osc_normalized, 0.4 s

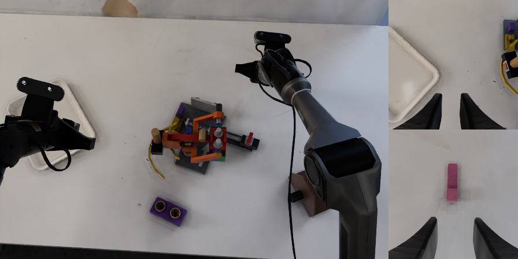R 541 -158 82, 49 -6 -87, -12 -99 0, 32. L 286 263 247, 53 -9 -84, -22 -97 -4, 17. Camera -1 -14 873, 43 4 -90, 6 -100 -2

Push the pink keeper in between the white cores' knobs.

[0.045, 0.006, -0.087, 0.000, 0.000, 0.000, 0.34, -0.138, 0.178, 0.008, -0.018, -0.044, 0.246, 0.66]
